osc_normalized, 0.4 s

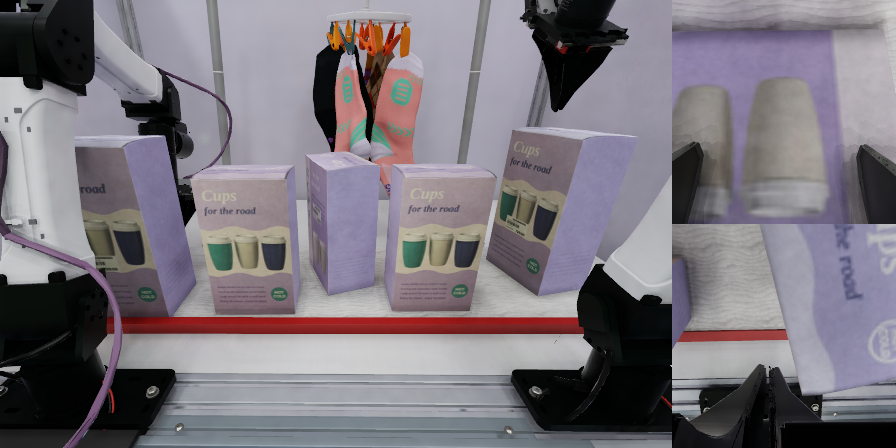R 236 -312 328, 45 -4 -89, 2 -100 6, 2. L 247 331 103, -26 -2 -97, 0 -100 2, 76. Camera -250 7 338, 92 1 -39, 1 -100 0

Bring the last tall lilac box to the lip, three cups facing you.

[0.133, -0.337, -0.006, 0.262, -0.026, -0.230, 0.93, 0.000, 0.000, 0.000, 0.000, 0.000, 0.000, -0.77]
